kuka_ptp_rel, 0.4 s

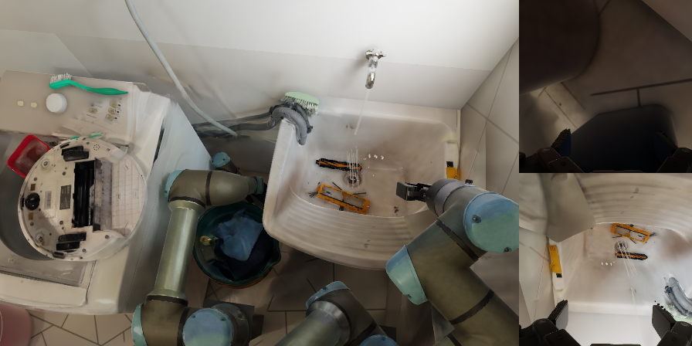R joints 46 -127 111 -95 -71 -40, 370 -260 1148, 47 1 -88, -1 100 1, 88. L joints 93 9 60 -145 -107 56, 586 305 199, -22 -30 -93, 72 59 -36, 87. Camera 80 -21 1929, 34 15 -93, 14 -98 -11

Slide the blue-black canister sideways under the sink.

L: PTP_REL {A1 -0.49, A2 3.43, A3 -5.29, A4 2.25, A5 -4.52, A6 6.70}
